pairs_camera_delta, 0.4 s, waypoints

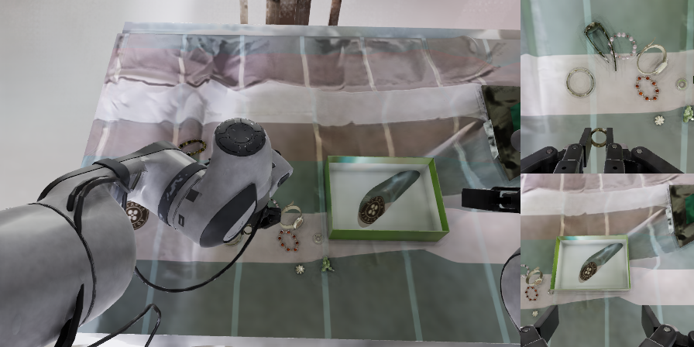R 365 39 627, 0 2 100, 100 3 0, 88. L -26 114 840, 1 47 88, 100 4 -3, 19. Camera 964, 0 -48 -88

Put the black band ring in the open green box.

L: position x=+74 y=-44 z=+16 rotation rx=-1.0 ry=-1.2 rz=-1.1 grip=-19
